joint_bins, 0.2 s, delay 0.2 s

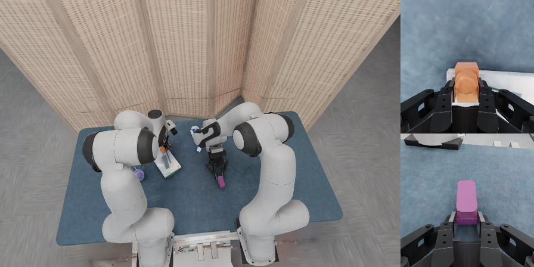R joints 4 33 17 -125 1 107 147, 295 -96 23, -75 -13 -64, -18 98 1, 29. L joints 2 17 -6 -139 5 156 1, 489 217 52, 0 0 -100, -81 -59 0, 28. Camera -147 21 1190, 53 -2 -85, -6 -100 -1

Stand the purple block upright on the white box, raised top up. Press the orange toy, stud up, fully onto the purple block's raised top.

142 126 127 131 114 122 119 1 126 121 130 129 125 119 104 0
